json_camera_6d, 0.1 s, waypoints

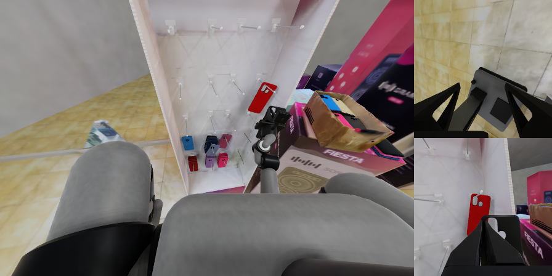R 288 -125 534, 21 -91 36, 98 21 -5, 6. L -294 662 570, -15 94 31, -31 -34 89, 89. Base. Camera 446, 0 -69 -72
{"right": {"position": [0.288, -0.125, 0.534], "rotation": [0.028, -0.361, -0.932, 0.977, 0.209, -0.052], "gripper": 0.006}, "left": {"position": [-0.294, 0.662, 0.570], "rotation": [-0.941, -0.035, -0.337, -0.306, -0.341, 0.889], "gripper": 0.089}, "base": [0.000, 0.000, 0.000]}

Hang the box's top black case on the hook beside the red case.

{"right": {"position": [0.277, -0.122, 0.536], "rotation": [0.034, -0.349, -0.937, 0.980, 0.196, -0.038], "gripper": 0.000}, "left": {"position": [-0.293, 0.662, 0.570], "rotation": [-0.940, -0.035, -0.338, -0.307, -0.342, 0.888], "gripper": 0.089}, "base": [0.000, 0.000, 0.000]}
